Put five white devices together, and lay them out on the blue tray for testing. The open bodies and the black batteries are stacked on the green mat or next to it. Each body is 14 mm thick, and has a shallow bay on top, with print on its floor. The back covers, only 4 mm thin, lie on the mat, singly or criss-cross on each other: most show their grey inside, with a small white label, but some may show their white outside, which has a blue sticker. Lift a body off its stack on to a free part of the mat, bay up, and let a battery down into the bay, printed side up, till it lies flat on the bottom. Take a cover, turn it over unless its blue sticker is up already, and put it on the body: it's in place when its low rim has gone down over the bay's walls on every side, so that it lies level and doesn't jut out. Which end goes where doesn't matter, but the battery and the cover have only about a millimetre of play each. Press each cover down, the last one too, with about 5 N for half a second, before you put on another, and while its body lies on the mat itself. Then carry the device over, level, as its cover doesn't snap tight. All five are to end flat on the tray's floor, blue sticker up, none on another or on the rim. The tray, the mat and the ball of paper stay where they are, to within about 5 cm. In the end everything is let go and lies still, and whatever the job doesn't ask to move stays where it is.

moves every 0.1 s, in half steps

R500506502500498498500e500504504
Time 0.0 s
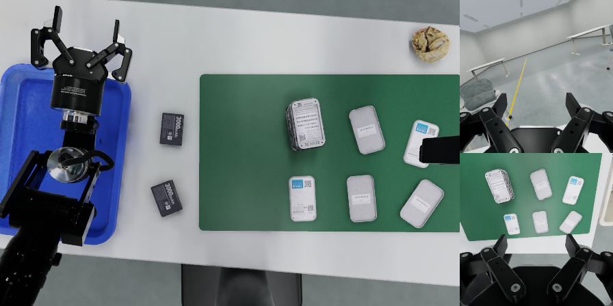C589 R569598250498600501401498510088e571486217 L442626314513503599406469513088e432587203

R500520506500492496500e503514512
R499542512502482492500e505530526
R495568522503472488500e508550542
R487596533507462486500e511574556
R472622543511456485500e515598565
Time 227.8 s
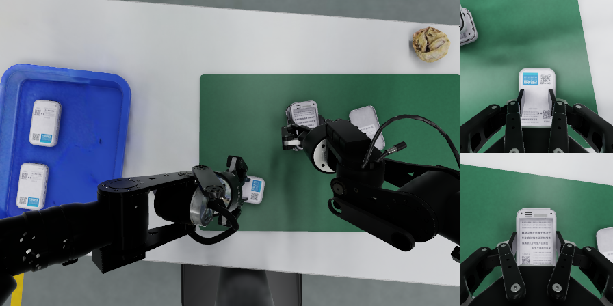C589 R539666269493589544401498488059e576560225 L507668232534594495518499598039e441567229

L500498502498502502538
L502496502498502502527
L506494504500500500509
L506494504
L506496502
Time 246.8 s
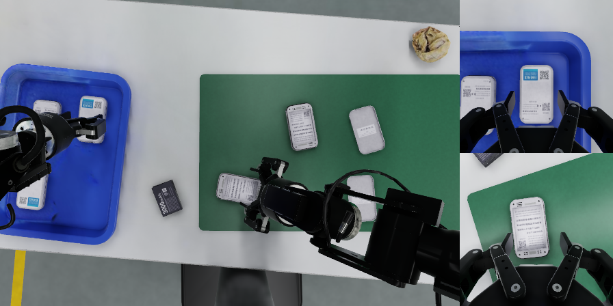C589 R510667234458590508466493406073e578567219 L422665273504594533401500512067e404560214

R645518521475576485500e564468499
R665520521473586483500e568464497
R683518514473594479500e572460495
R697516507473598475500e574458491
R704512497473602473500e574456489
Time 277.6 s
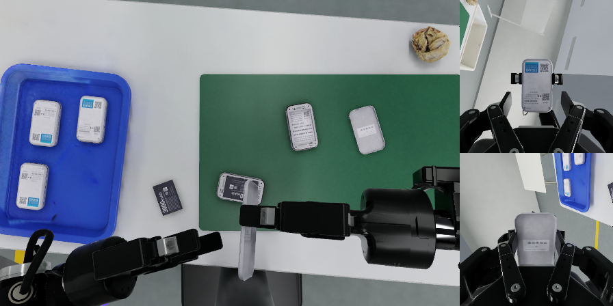C589 R503585234404527504475407527059e612542207 L495586228593482531526593475076e392562184

hold
R500504500
R500506500
R500506500
R500506500
R500506500
R500506500
R500506500
R500504500
hold
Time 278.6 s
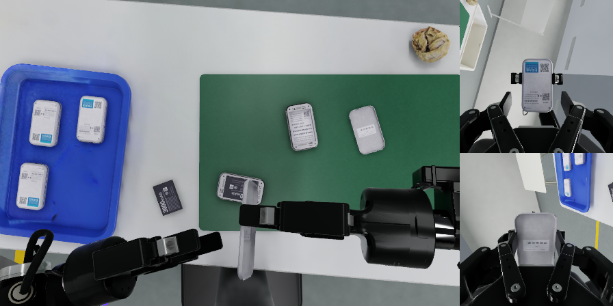C589 R503585234404527504475407527059e612542207 L495586228593482531526593475076e392562184

hold
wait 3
L516496501
L528492501
L530492501
L536490500e519534481
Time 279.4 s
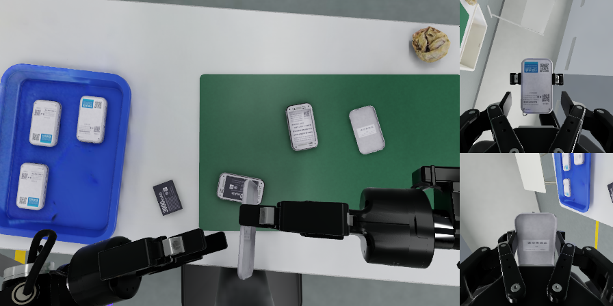C589 R503586234404527504475407527059e612542207 L497585228593482531526593475076e393563184

L536490500502500500500e521536475
L534490502
L532490501
L524492501
L518494499e513522481
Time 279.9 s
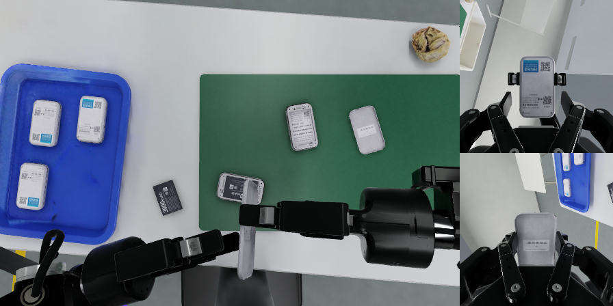C589 R503586234404527504475407527059e612542208 L501584229593482531526593476076e395567182

L512496499e511516483
L512494499
L516494499
L518492499
L520492499
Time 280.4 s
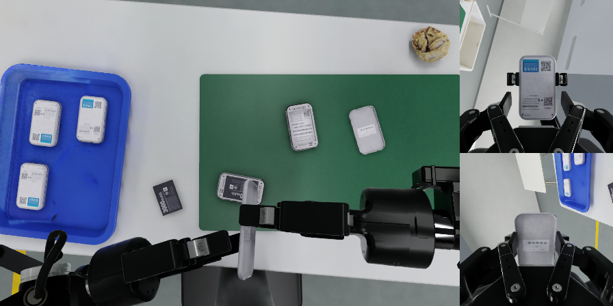C589 R503585234404527504475407527059e612542207 L504584228593482531526593476076e397569180

L516494499e513518487
L512496501e511514487
L506496502
L504498500
hold
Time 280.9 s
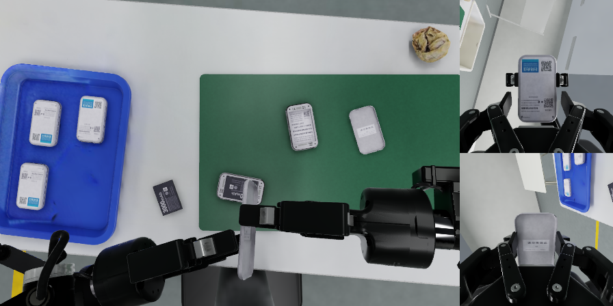C589 R503585234404527504475407527059e612542207 L505583229593482531526593476076e398571179

hold
hold
hold
L502498498500500498477
L500500498500500498477
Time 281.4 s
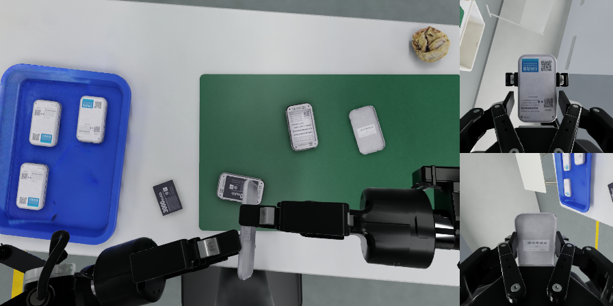C589 R503585234404527504475407527059e612542207 L505583229593482531526593476064e398571178

L500500500500500500484
L500500500500500500494
L500500500500500500494
L500500500500500500494
L500502500500500500504
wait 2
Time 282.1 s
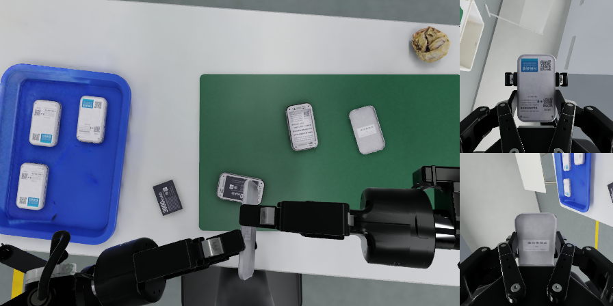C589 R503585234404527504475407527059e612542207 L505583229593481531527593476059e398571178

hold
hold
R500500500500500500517
R500500500500500500517
R500502500500500500513
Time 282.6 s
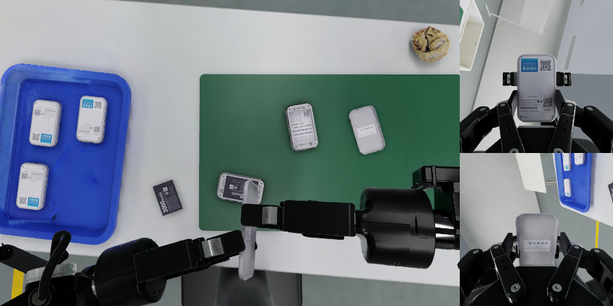C589 R503585234404527504475407527073e612542207 L505583228593481531527593476059e398571179

R502502500
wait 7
L498500500
L494500498
L478504499
L462510500
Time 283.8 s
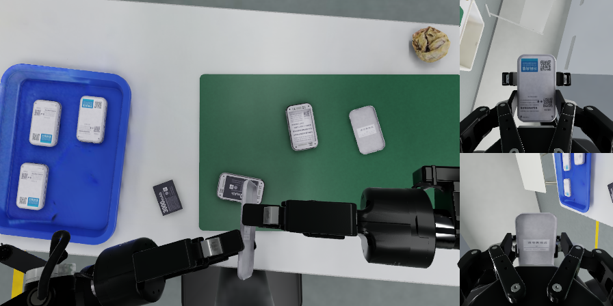C589 R503586234404527504475407527075e612542207 L505583229593481531527593476059e398571178

L456534494508510508500
L456554490517520513500
L469572483525530521500
L485582479531538527500
L497588476533542531500
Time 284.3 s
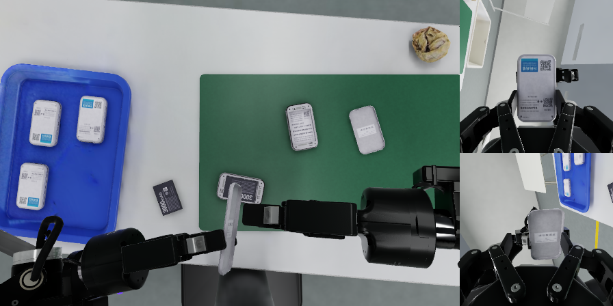C589 R503586234404527504475407527075e612542207 L500589227596485523520596481059e397569180

L507592474536546532500
L513592473538546534500
L517592473540546534500e522502585
L517592475542546534500e524496591
L517592475544548534500
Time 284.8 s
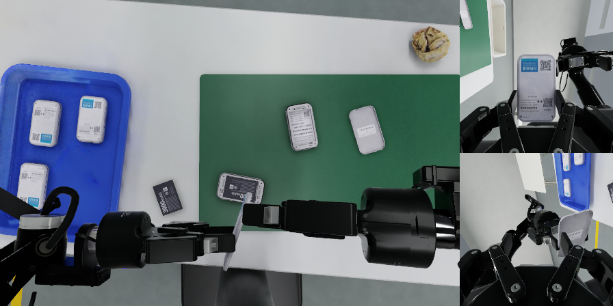C589 R503586234404527504475407527075e612542207 L502603223600500498500600498059e400571191

L515590477546546534500
L513590479548546534500
L511590481547546532500e532482593
L509590484549546532500e536478594
L507588488549546532500
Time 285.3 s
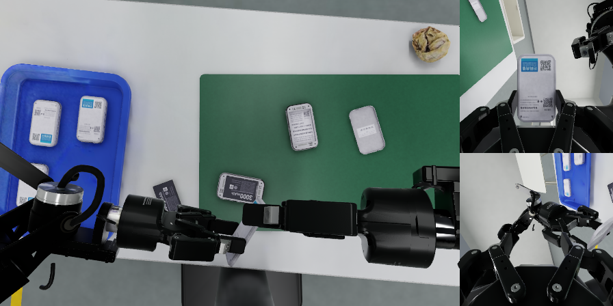C589 R503586234404527504475407527075e612542207 L504615220596518478487597521059e404570202

L504588490551544532500
L502586494551544530500
L500586496553544530500e544472580
L498586500553544530500e546470578
L496584504553544530500
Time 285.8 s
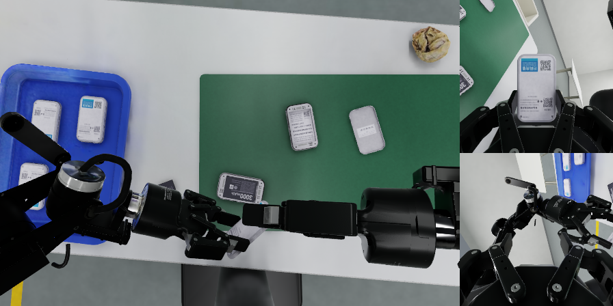C589 R503586234404527504475407527075e612542207 L505627218586538466480586546059e409567213

L494584508555544530500
L493582512555542530500
L493580516555542528500e551472560
L493578518555542528500e553472558
L491576522557542525500
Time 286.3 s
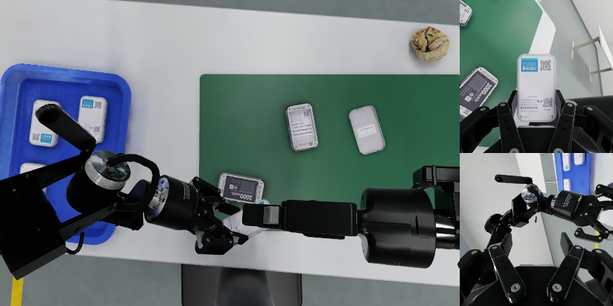C589 R503586234404527504475407527075e612542207 L505637219574556462481571568059e415564220

L491574524557542525500
L489572529557542525500
L489572533557542525500
L492570536557542523500
L492568538557542523500e558484535
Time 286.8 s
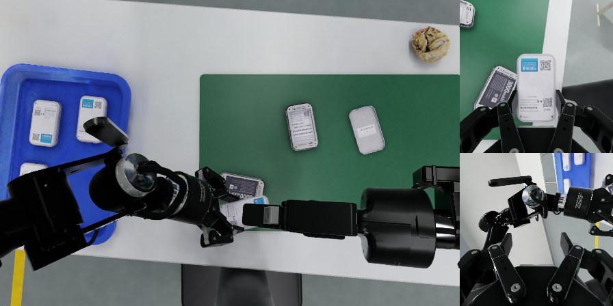C589 R503586234404527504475407527075e612542207 L503648221558574466489549587059e422562226

L492564542559542523500e558484533
L492562544559542523500
L492558546557540521500
L494554544553538520500
L496544540547532516500
